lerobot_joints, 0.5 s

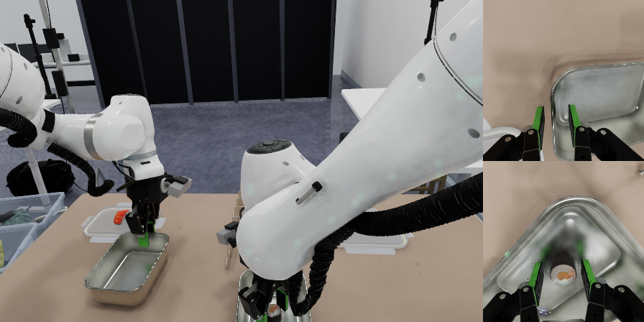R joints 25 0 21 -142 0 141 3, 325 -71 21, -1 0 -100, 71 -70 0, 52. L joints -19 16 2 -112 -5 119 84, 530 233 43, -18 3 -98, -98 12 18, 35. Camera -138 -65 557, 90 7 -42, 5 -100 -5
{"right_j1.pos": 25.4, "right_j2.pos": -0.3, "right_j3.pos": 21.3, "right_j4.pos": -141.9, "right_j5.pos": -0.4, "right_j6.pos": 141.3, "right_j7.pos": 2.9, "right_grip.pos": 58, "left_j1.pos": -18.8, "left_j2.pos": 15.7, "left_j3.pos": 1.8, "left_j4.pos": -112.5, "left_j5.pos": -5.4, "left_j6.pos": 119.1, "left_j7.pos": 84.4, "left_grip.pos": 38}

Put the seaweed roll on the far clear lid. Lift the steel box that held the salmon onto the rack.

{"right_j1.pos": 25.3, "right_j2.pos": -0.3, "right_j3.pos": 21.3, "right_j4.pos": -142.1, "right_j5.pos": -0.9, "right_j6.pos": 141.7, "right_j7.pos": 3.1, "right_grip.pos": 58, "left_j1.pos": -18.5, "left_j2.pos": 15.9, "left_j3.pos": 1.5, "left_j4.pos": -112.5, "left_j5.pos": -5.4, "left_j6.pos": 119.3, "left_j7.pos": 84.6, "left_grip.pos": 39}
